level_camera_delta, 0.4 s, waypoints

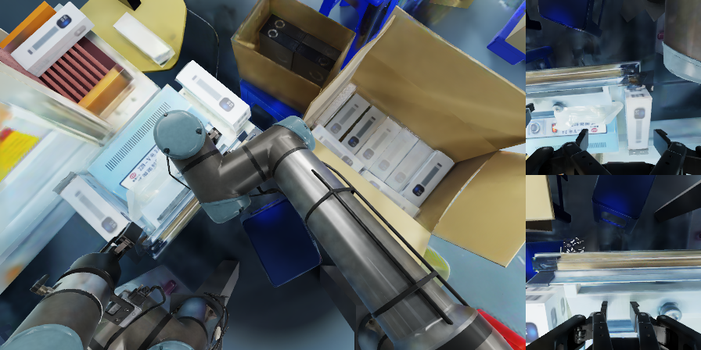R -182 668 151, -15 98 12, -67 -1 -74, 34. L -323 530 -69, -31 90 31, -72 0 -70, 88. Camera 780, -2 99 14, 100 2 0

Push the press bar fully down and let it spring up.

R521488467487496483499 L500500500
